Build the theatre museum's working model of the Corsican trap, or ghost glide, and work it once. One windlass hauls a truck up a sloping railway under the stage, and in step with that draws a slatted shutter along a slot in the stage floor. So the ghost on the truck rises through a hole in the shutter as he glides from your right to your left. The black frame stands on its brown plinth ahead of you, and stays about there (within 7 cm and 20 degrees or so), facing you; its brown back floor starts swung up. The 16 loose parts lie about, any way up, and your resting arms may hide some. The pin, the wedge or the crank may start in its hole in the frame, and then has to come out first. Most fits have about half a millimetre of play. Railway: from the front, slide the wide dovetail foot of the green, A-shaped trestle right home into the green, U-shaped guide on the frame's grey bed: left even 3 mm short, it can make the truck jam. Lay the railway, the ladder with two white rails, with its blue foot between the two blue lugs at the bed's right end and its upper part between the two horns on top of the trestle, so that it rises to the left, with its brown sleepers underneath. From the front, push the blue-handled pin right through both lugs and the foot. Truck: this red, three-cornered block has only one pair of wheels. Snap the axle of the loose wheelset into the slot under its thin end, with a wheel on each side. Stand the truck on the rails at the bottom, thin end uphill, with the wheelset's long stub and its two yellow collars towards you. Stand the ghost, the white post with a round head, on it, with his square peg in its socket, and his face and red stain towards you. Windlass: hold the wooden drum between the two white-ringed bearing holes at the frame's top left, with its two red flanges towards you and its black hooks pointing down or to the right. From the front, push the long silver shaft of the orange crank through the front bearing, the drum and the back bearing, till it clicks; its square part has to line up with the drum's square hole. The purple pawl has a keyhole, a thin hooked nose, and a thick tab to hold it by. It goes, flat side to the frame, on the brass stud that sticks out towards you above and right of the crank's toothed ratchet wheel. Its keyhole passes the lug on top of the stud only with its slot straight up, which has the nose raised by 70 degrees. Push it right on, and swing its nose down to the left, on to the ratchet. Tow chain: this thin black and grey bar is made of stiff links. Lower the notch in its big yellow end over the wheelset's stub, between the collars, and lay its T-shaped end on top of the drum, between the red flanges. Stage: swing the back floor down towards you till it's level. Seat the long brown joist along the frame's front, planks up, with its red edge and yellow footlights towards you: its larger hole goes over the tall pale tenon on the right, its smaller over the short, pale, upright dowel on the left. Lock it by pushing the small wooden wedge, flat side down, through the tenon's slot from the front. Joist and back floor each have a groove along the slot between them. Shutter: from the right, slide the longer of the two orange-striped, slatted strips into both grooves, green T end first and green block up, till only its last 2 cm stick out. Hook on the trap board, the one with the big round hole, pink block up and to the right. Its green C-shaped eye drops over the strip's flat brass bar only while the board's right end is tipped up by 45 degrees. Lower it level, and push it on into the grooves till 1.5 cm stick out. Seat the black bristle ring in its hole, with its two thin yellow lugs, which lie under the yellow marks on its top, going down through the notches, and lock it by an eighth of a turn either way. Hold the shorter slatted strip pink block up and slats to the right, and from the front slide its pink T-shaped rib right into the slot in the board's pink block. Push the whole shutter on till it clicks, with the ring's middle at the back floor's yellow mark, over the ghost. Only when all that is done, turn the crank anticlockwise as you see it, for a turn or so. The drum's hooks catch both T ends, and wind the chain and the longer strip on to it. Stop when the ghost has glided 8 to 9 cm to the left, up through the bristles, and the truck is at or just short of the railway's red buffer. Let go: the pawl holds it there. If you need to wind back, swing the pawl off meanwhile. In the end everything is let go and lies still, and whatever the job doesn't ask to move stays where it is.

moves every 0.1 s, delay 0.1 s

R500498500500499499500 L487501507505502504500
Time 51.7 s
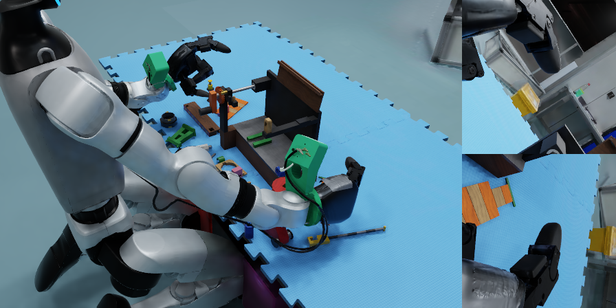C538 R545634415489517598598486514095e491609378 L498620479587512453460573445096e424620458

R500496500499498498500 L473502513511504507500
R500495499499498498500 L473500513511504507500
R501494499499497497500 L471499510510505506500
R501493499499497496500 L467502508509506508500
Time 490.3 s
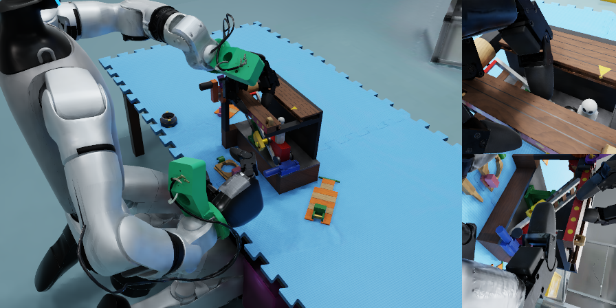C538 R497626406467509594583456534052e470609344 L517620440518591463410500456034e460580461

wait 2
R496505506496496494474 L499491503500500500521
R492509512491492489474 L497482506499500500521
R490513516488489484481 L500470505494502502518
R490515515487488483491 L504463501488505503512
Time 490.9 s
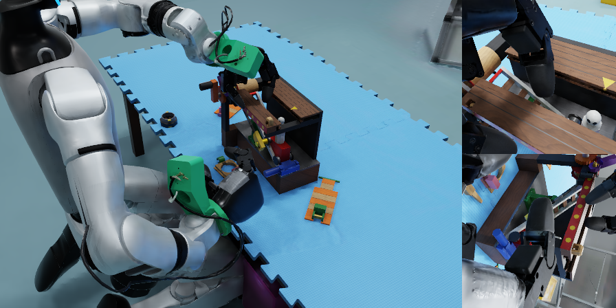C538 R496628409461519590576451543033e471609345 L517614442517591462410498456046e460577462

R493512509491492489500 L505474499489505503509
R494512507492493490500 L503475500490506503507
R494511508492493489500 L501470500490508504506
R495511509492493489500 L502466502491507503505
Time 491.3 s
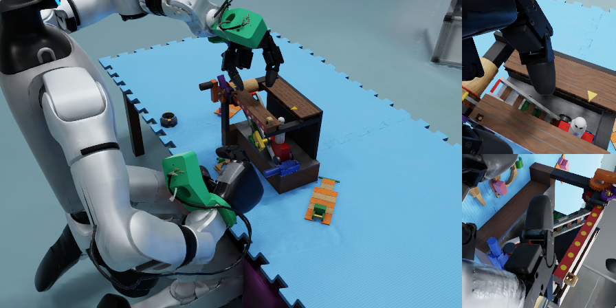C538 R494632412457534583563446555031e473609347 L518603441510585448408489464050e458569464

R495511508493494489500 L498466501491508504505
R496511507493494488500 L494465501491509504505
R496511507493493487500 L492463503492509504505
R497511506493493487500 L489464502493510505505
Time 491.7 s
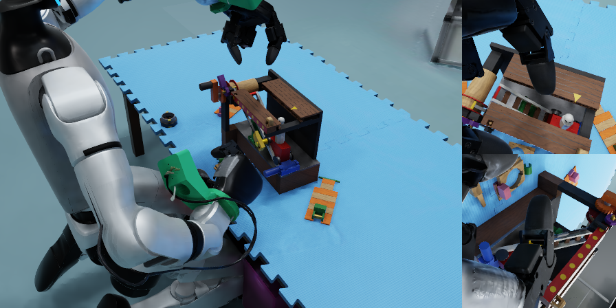C538 R493635414456548576550443565031e475610348 L516591440500579438405480476050e456560464

R498511506493493487500 L486464502494510506505
R498511506493494488500 L485465504495510506500
R499511506493494487500 L482467504496509506500
R500511506493494486500 L479467505497509507500
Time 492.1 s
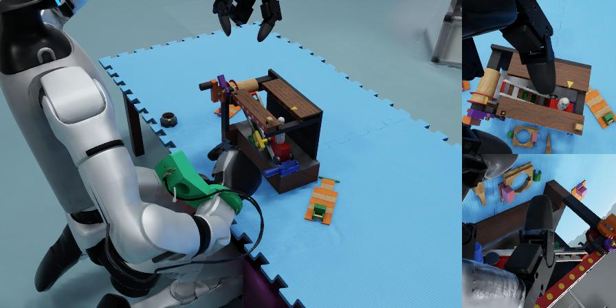C538 R492639415458560568536443573031e477610350 L511578440486573434404472490050e452553463

R501510505494494487500 L479469505497508507500
R502512505494493485500 L478472505497507508500
R502513505493491483500 L477473506498506508500
R503514505492490480500 L479477506499504507500
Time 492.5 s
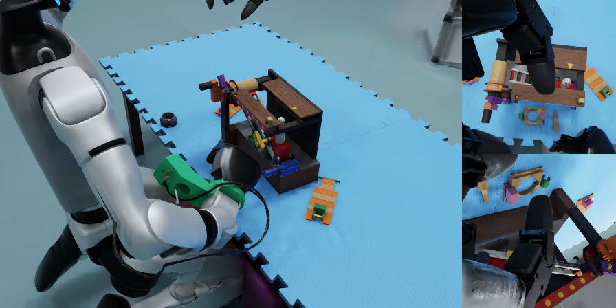C538 R493643417465573559519444580031e479610352 L503567440472569433407464501051e449548462

R504514504492490480500 L482481506499503506500
R506513504493491479500 L490490505499501504500
R508513504494491479500 L496495505
R509512504494491479500 L500499504
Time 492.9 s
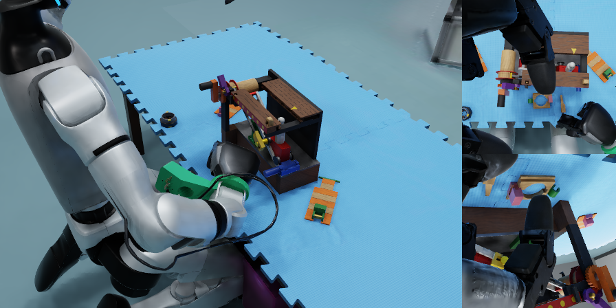C538 R495647417478585548496450586031e482609355 L498563441466567434409459505051e447546461

R509511503494490479500 L501499504
R510510503494490479500 L501499503
R511509503495490479500 L501499503
R512508503495490480500 L501500502
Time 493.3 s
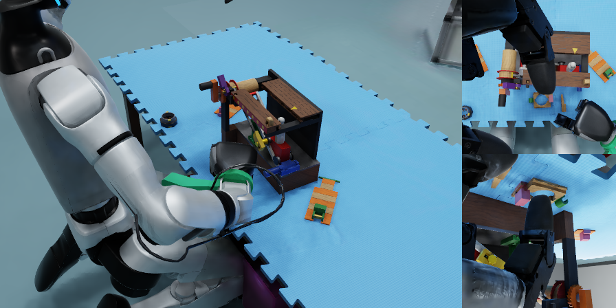C538 R498651418494592539474461588031e485608357 L498563441466567433409459505051e447546461

R511506503496491482500
R509504503498494488500
R508503503498495489500
R508502504498494489500
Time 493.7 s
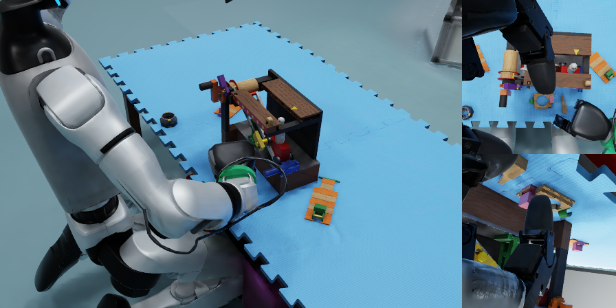C538 R501653418506594535460470587031e487607359 L499562442467567433409459504051e447546461

R508501504499495490500
R508500504499495491500
R509501503499495490500
R507499503499496492500
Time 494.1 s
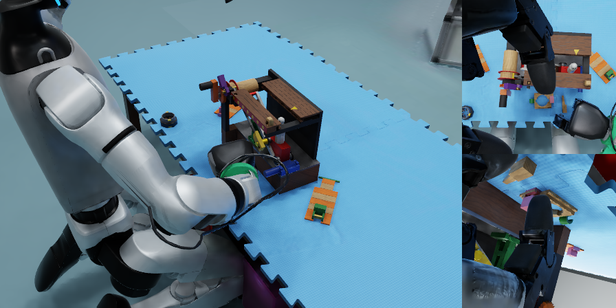C538 R504654418514593533451478584031e488606360 L499563442467567433409459504051e447546461

R504499503500498496500
R502497504
R502497504
R502497504
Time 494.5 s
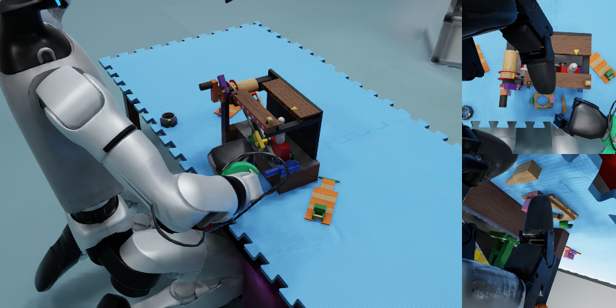C538 R504655417517593532449480584031e489606361 L499563442467567433409459504051e447546461

R502497504
R502497503
R502498502
hold
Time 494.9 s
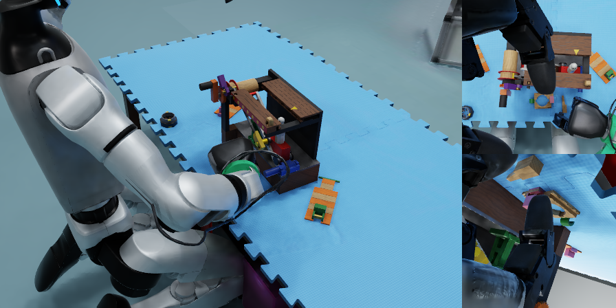C538 R505654418517593533448480583031e489606361 L499563442467567433409459504051e447546461

hold
hold
hold
R500504502
R501508504
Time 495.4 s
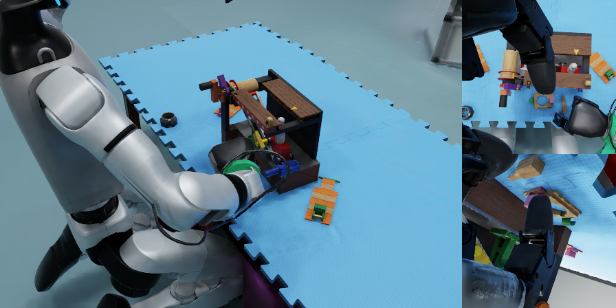C538 R505654418517593533449480583031e489606361 L499563442467567433409459504051e447546461

R502510504
R503509501
R502509500
R502509501
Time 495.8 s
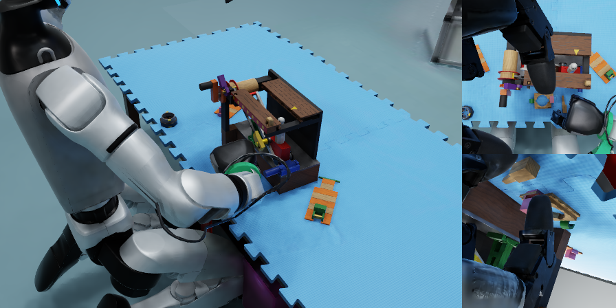C538 R505657420516593534449479583031e489607364 L499563442467567433409459504051e447546461

R502508501
R502507500500500500489
R501505499500500500489
R501505500499499499491
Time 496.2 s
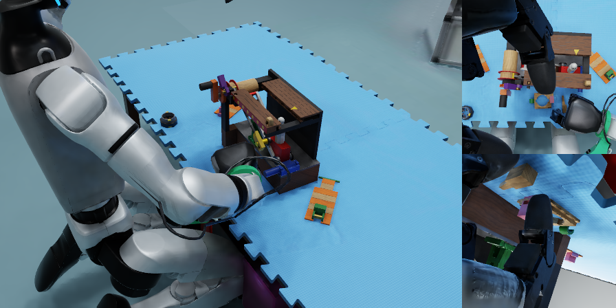C538 R506658421516593534450478584026e490608366 L499563442467567433409459504051e447546461

R501504500
R500503500499499499481
R500502498499500499481
R500501499499500499488
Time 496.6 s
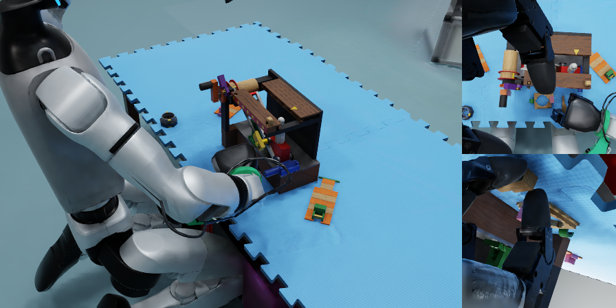C538 R506659421516593534449478583012e490608367 L499563442467567433409459504051e447546461

R500501499499500500492
R500501498499499500492
R500501498500500500493
hold
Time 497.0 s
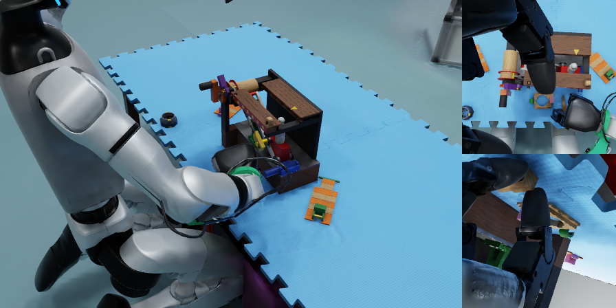C538 R506659421517593534449479583012e490608367 L499563442467567433409459504051e447546461

hold
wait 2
R500493499
R500484499
R498481504496499499493
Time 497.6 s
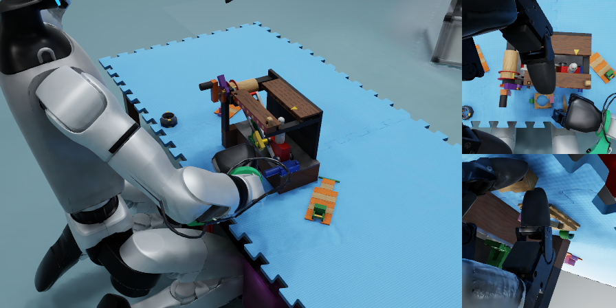C538 R506659420518593532449481584012e490608366 L499563442467567433409459504051e447546461

R496482510494498499493
R495488512490498498493
R496490510489498497493
R496491509488498496493
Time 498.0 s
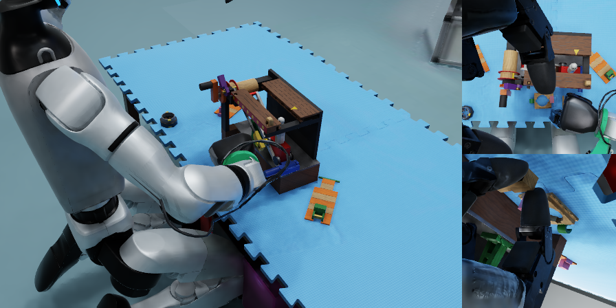C538 R505654422520596520446494584012e491606365 L499563442467567433409459504051e447546461

R495492508488498496493
R494492508489498497493
R494493506489498497493
R494492506489498497493
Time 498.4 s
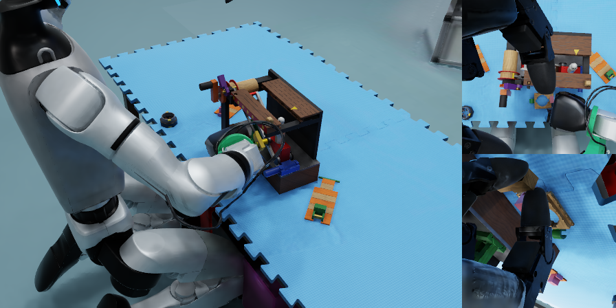C538 R505653423525597507445508583012e493604367 L499563442467567433409459504051e447546461

R495491505489498497493
R495490505489498496493
R495490505489498496493
R495489505489498496493
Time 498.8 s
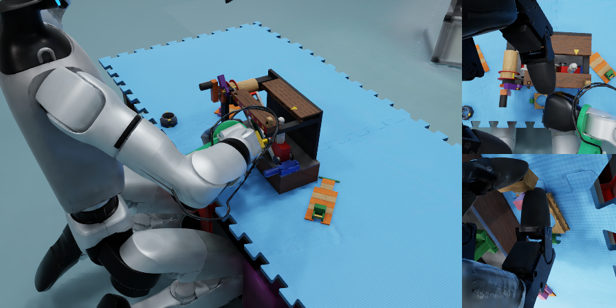C538 R504650423531595491444526579012e494603370 L499563442467567433409459504051e447546461

R496488504489498495493
R496487503488498495493
R496486502488499494493
R497485502488499494493
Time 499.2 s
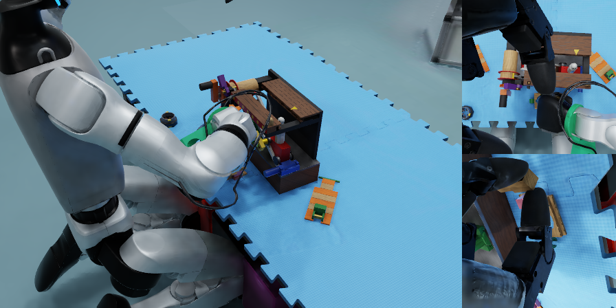C538 R503646423538589477445542572012e496601374 L499563442467567433409459504051e447546461

R498484501488499494493
R498484500488499494493
R498484499488499494493
R498484499488499493493
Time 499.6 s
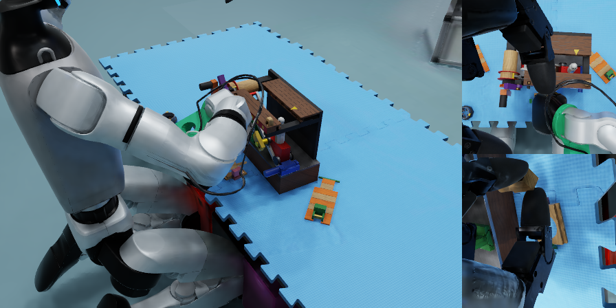C538 R503641422546581463449558563012e497599378 L499563442467567433409459504051e447546461

R498484499488499493493
R499483498488499493493
R499483497488499493493
R500482497489499493493
